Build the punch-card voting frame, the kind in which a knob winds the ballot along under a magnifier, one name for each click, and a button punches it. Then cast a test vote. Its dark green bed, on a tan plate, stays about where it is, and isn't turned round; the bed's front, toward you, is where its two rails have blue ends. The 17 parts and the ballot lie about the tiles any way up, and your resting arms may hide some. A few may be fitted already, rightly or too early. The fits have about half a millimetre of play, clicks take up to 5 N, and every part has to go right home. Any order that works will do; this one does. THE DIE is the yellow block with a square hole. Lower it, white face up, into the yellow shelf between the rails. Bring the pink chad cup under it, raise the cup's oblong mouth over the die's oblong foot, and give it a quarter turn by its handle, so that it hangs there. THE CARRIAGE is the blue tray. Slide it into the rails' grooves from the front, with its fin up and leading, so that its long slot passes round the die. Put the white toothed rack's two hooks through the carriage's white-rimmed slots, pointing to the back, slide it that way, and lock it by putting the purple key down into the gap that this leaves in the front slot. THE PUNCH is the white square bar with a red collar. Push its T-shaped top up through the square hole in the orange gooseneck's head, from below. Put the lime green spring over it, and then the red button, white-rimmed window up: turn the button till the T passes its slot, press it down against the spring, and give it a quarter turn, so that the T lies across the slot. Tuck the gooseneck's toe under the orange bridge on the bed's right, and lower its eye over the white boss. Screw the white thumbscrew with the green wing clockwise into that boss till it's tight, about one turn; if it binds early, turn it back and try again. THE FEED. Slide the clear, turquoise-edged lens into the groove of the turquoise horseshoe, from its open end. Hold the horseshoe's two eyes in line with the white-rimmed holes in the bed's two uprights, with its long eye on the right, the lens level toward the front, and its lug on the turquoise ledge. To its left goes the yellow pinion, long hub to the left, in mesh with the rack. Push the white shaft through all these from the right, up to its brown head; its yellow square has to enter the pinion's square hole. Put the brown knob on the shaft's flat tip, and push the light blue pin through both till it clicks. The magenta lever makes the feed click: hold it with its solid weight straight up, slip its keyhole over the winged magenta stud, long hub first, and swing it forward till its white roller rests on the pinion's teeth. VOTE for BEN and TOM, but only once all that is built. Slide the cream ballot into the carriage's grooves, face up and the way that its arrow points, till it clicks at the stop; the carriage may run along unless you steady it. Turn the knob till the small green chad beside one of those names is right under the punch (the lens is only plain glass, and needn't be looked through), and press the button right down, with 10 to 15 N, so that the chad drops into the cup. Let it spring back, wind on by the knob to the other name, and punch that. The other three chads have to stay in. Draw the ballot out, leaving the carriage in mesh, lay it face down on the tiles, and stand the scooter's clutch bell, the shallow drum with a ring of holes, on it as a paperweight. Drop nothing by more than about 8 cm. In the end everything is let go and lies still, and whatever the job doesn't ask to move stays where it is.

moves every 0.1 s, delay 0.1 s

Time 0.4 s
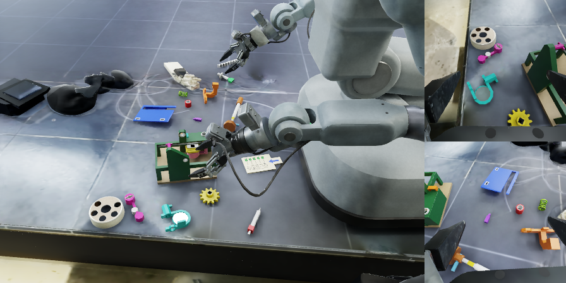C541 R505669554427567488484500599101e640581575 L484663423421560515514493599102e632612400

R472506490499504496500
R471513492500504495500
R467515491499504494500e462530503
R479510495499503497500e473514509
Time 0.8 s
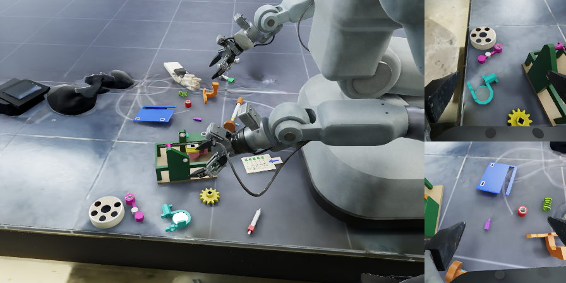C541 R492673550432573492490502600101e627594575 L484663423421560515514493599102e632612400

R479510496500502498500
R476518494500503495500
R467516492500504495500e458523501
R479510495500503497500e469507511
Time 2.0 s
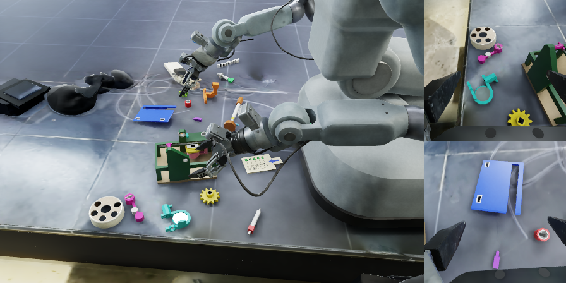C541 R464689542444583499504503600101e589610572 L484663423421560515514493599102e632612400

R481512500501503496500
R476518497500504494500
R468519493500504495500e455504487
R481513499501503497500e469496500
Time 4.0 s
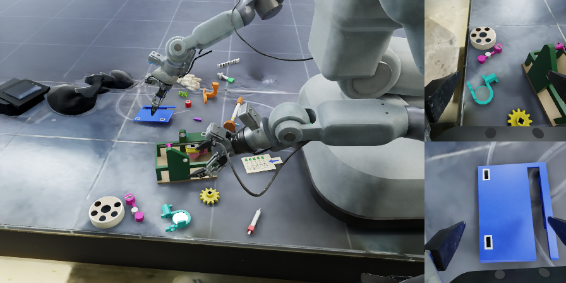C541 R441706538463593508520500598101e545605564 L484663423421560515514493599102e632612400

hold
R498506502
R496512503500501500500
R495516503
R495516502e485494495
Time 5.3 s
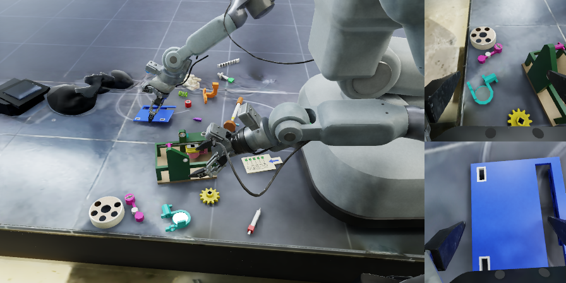C541 R437717539463593508521500598101e537602559 L484663423421560515514493599102e632612400

R499504502501500500460
R500502500500500500460
R500500499500500500460
R501500500500500500460
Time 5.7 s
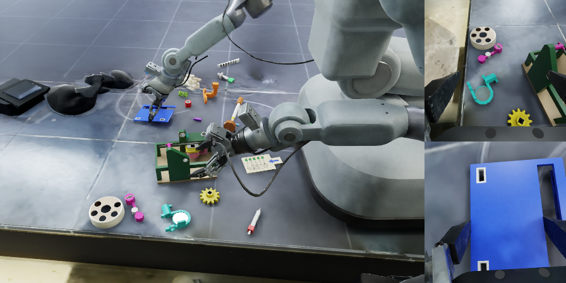C541 R436718540463592508521500598084e536601559 L484663423421560515514493599102e632612400

R501500500500500500460
R500500499500500500460
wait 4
R501493498498499501490 L504497500502502499500
R502486497495498501490 L508494500505504499500
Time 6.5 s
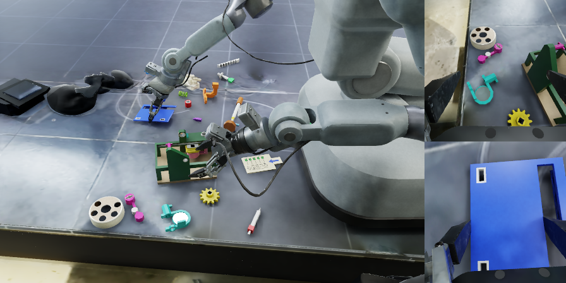C541 R436717539462592507520501598084e537601561 L485663424422560517515491598102e632611398

R504480495490494502490 L509493500509506498500
R505477490486492504490 L510494502513509497500e498488462
R511475487485491505490 L509494502513510497500e494487458
R514475481485491504490e516481535 L510499503512510496500
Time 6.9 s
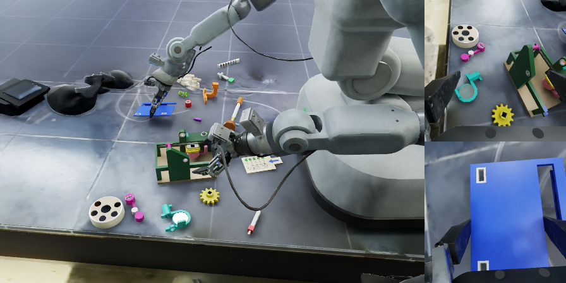C541 R439708537459590486510519598084e543597572 L489659425427557537527474593102e632608389

R516474478485491504490e513480531 L509500508513510496485
R516474478487491504490 L506500507512509497486
R513482484491494502490 L504501503507505498490
R514483482491495502490 L503501504507505498483e489493479
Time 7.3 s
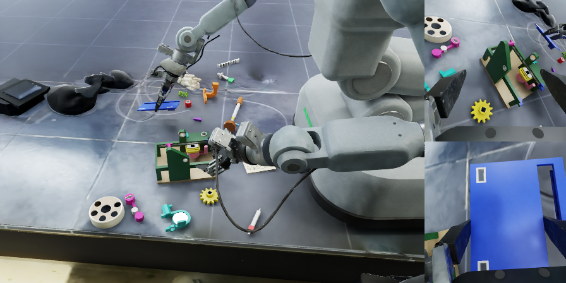C541 R446698528457583464498539592084e549590584 L492658429436551557537456582086e627605378

R517478478489494503490 L505499510510507497484e485493475
R517480482490494503490e509486516 L505503508508507497489
R517480480491494503490e507486514 L506503511508507497482
R518478478491494503490 L505501511509507497485
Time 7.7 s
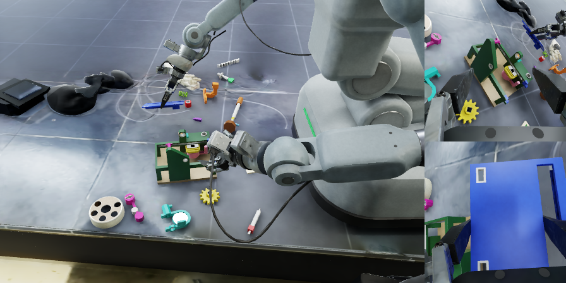C541 R452691522458576451490550586084e553587589 L494657433443546568543445572068e623604373

R519477475489494503490 L505501511509507497490
R520478476490494502490 L505502511509506497483e482497485
R519478477490494502490 L505502512509506497484e481497485
R518476476490494503490 L506504513509507497490
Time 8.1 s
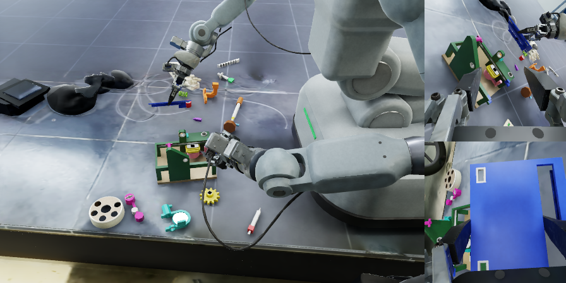C541 R461680511461564434480564574084e557584593 L496656438453536581548433557045e616604369

R511487486495497502490 L502503508505504498500
R512487486494497502490 L501503506505504498484
R516481480491495502490 L503500511509506498484
R519479477490494502490 L504502512509507497490e478503494
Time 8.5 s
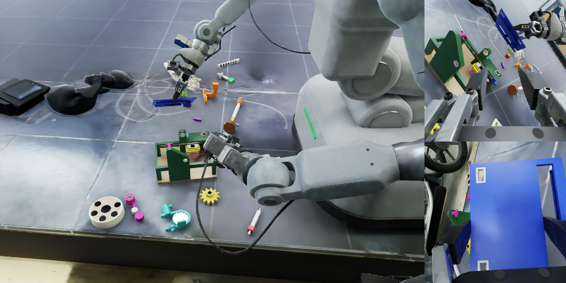C541 R466675506463557427475570567084e559583594 L497656441460529587550427547031e611605367

R511487486495497502490 L502503507505504498500e485499493
R512488486495497502490 L501503507505504499493
R516482480491495502490 L503501513508506498493
R519479475489494502490 L502501514509507497500
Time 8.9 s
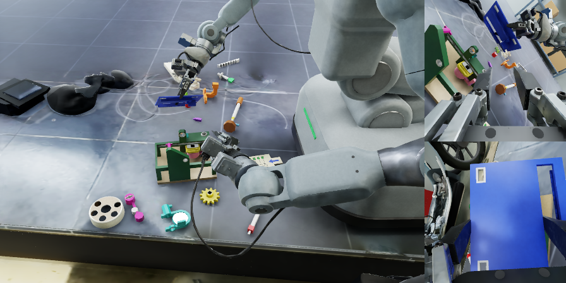C541 R472668498466547419469576557084e561582595 L498656445467520592552422535024e604607367

R519480476489494503490 L502501514510507497500
R520480474489493503490 L501502515510507497500
R518483476490494502490 L501503514509506497500e473506505
R516483476489494503490 L499502516510507497500e469506506
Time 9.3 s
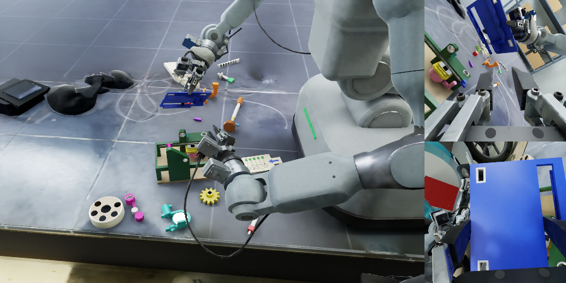C541 R479660489472532410461582542084e561584594 L498655451478506597552416517023e594610370

R517482474488493503490 L500502519511509496500
R512488481491495502490 L498502515508506497500
R510489481490494503490 L498504514504504498500
R510488479488493503490 L499502515503503498500e483502505
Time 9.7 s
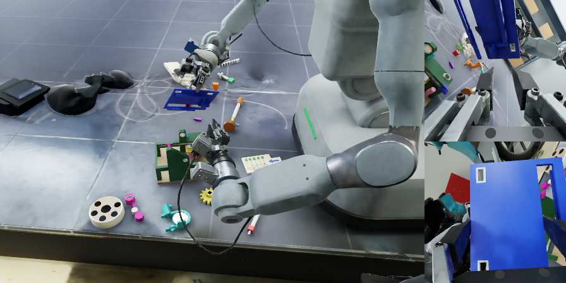C541 R486652478481513403454586521084e560589590 L498655458488494599549413501023e583613373

R507493484491495502490 L499500513503502499500e486499501
R503496488493496502490 L500503505
R502496487492496502490 L500503500
R502495486492496502490
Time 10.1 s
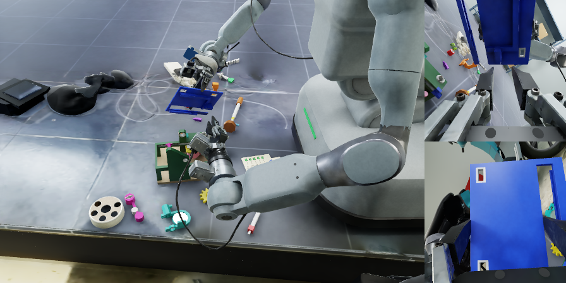C541 R488649473487501401450587508084e557594585 L497656460489493599549413499023e580613374

R501498491494497502490
R499499494497498501490 Le496495493
R499500494 Le495494491
R499499494498499500490e501507493 L501502500
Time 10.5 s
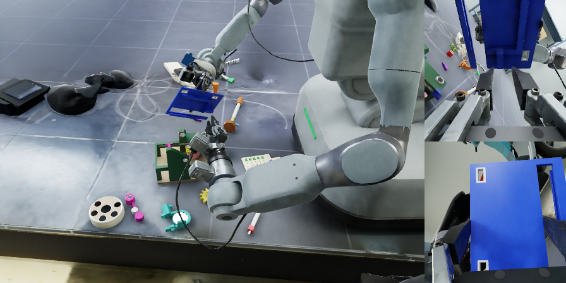C541 R488649469490496401449586501084e554597580 L498656460489493599549413499023e579612373

R500499492e500508492
R499499493498500500490
R499499495
R499499497
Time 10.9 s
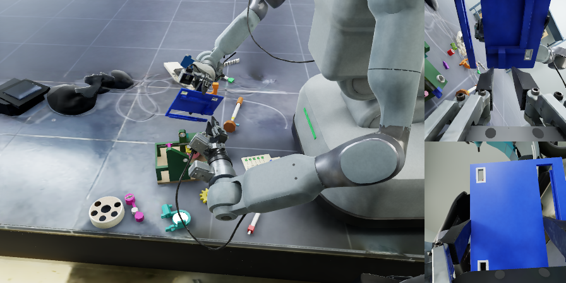C541 R489649466491493401449586499084e554599578 L498656460489493599549413499023e579612372

Le497496494
Le497496495
hold
hold
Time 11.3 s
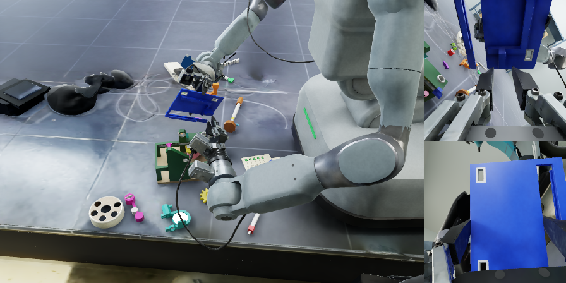C541 R489649466491493401449586499084e554599578 L497656460489493599549413499023e578611371

hold
hold
hold
hold
hold
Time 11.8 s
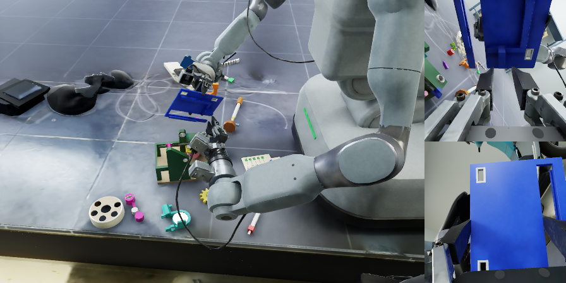C541 R488648466491493401449586499084e554599578 L497656461489493599549413499023e577611372

L499500505501501500500
L499500511502502500500
L499500514
L499501513
L499501509
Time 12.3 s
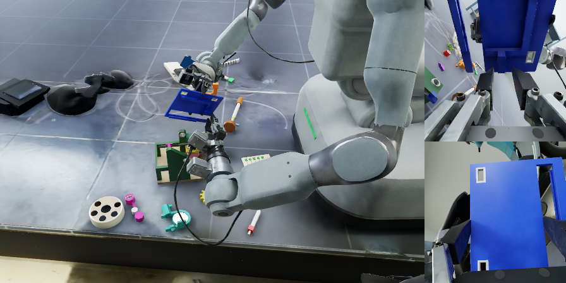C541 R488648466491493401449586499084e554599578 L497656465490491599549413497023e575612374

L500499508
L500499508e496498498
L500499509e495498498
L501500507
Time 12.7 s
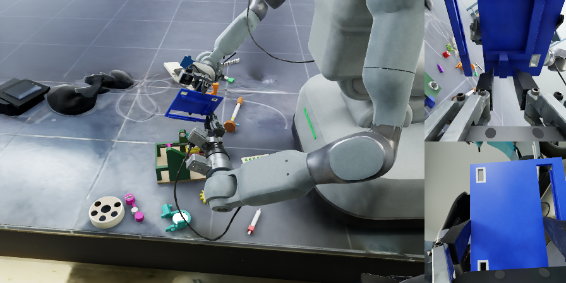C541 R488648466491493401449586499084e554599578 L496655468490491599549413497023e575612374

L500500506
L500499507
L500499505500500500478
L500499502500500500478
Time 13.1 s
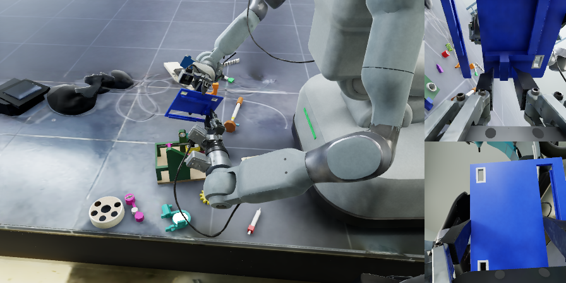C541 R488648466491493401449586499084e554599578 L496655470490491599549413497013e574612374

L500500501501500500488
L500500501501500500491
L500500501500500500491
L501500501500500500491
